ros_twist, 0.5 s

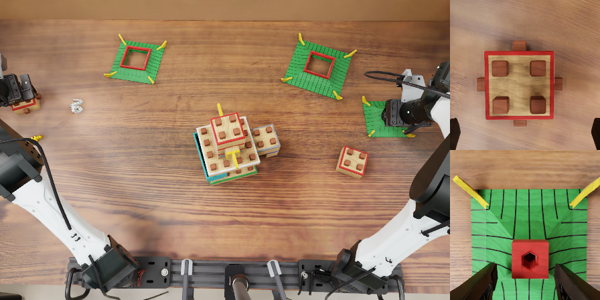R 402 -419 49, 38 1 -92, 0 -100 -1, 40. L 432 588 72, 35 11 -93, 34 -94 2, 94. Camera -7 14 837, 36 2 -93, 2 -100 -1

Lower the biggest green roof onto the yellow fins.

right_twist: {linear: {x: 0.073, y: 0.072, z: 0.054}, angular: {x: -0.02, y: 0.00, z: -0.20}}
right_gripper: {position: 0.042}
left_twist: {linear: {x: 0.000, y: 0.000, z: 0.000}, angular: {x: 0.00, y: 0.00, z: 0.00}}
left_gripper: {position: 0.095}
